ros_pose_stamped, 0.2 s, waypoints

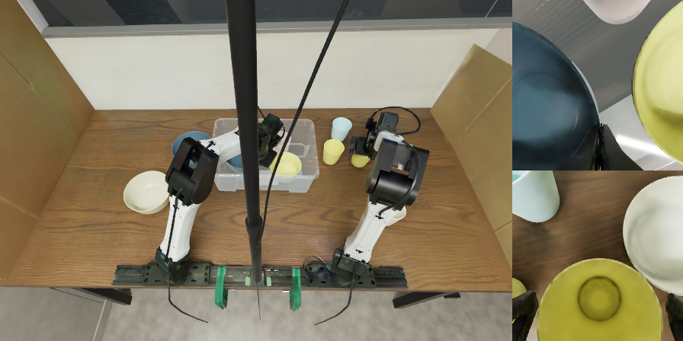R 454 -405 82, 55 -8 -83, -15 -99 -1, 93. L 403 -10 79, 35 -5 -94, -54 -83 -15, 3. Camera -190 -15 882, 56 3 -83, 2 -100 -2
right_pose: {position: {x: 0.4540, y: -0.4045, z: 0.0824}, orientation: {x: 0.954, y: -0.074, z: 0.291, w: 0.019}}
right_gripper: {position: 0.0925}
left_pose: {position: {x: 0.4033, y: -0.0101, z: 0.0793}, orientation: {x: -0.940, y: 0.292, z: -0.176, w: 0.025}}
left_gripper: {position: 0.0032}

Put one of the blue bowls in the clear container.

right_pose: {position: {x: 0.4538, y: -0.4044, z: 0.0812}, orientation: {x: 0.954, y: -0.073, z: 0.290, w: 0.019}}
right_gripper: {position: 0.0929}
left_pose: {position: {x: 0.4022, y: -0.0097, z: 0.0784}, orientation: {x: -0.939, y: 0.292, z: -0.178, w: 0.026}}
left_gripper: {position: 0.0000}
